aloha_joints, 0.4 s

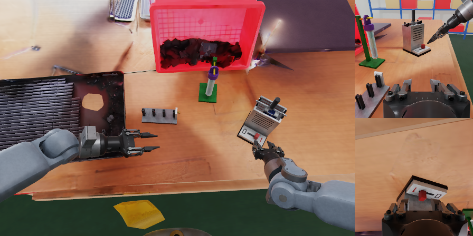R joints 49 17 -121 128 -72 -14 -51, 439 -331 68, 70 -13 -71, 18 98 -1, 44. L joints -24 -29 88 -98 -65 -13 33, 441 52 114, 15 -90 -41, -99 -17 0, 39. Camera 155 0 901, 43 -3 -90, -5 -100 1
[-0.416, -0.511, 1.538, -1.705, -1.137, -0.234, 0.578, 0.38, 0.852, 0.304, -2.111, 2.232, -1.264, -0.239, -0.889, 0.43]

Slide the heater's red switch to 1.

[-0.416, -0.511, 1.538, -1.705, -1.137, -0.234, 0.578, 0.39, 0.907, 0.170, -2.102, 2.340, -1.316, -0.136, -0.944, 0.44]
